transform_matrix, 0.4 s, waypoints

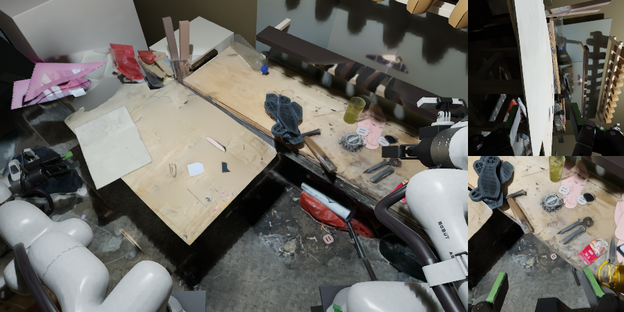R 349 -367 398, 48 2 -88, -3 -100 -4, 85. L 570 699 32, 54 -83 -12, 6 -10 99, 62. Camera -1 52 1046, 48 1 -88, -3 -100 -2
right matrix: 0.878 -0.027 0.478 0.349 -0.040 -0.999 0.019 -0.367 0.477 -0.036 -0.878 0.398; gripper: 0.085
left matrix: 0.838 0.058 0.542 0.570 0.545 -0.103 -0.832 0.699 0.008 0.993 -0.118 0.032; gripper: 0.062

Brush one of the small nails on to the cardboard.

right gripper: 0.086
left matrix: 0.814 0.011 0.581 0.561 0.581 0.003 -0.814 0.671 -0.011 1.000 -0.004 0.007
